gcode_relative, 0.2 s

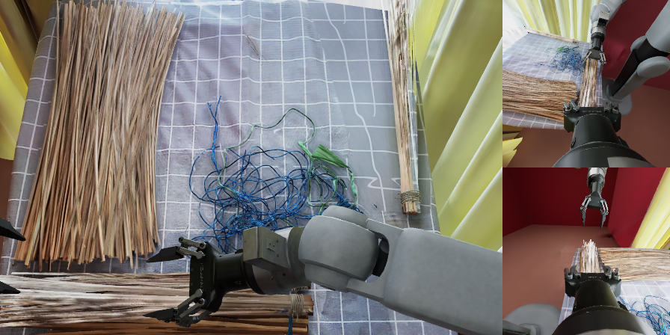R 342 210 108, -3 86 -51, 100 4 1, 76. L 350 374 180, -4 -58 -81, -98 -13 14, 76. Camera 98 59 995, 44 1 -90, 3 -100 0

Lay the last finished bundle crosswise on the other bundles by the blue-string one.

T1 G91 G1 X-0.8 Y-0.3 Z-1.5 A0.0 B0.0 C0.0 S76.3
T2 G91 G1 X0.0 Y0.0 Z0.0 A0.0 B0.0 C0.0 S76.2
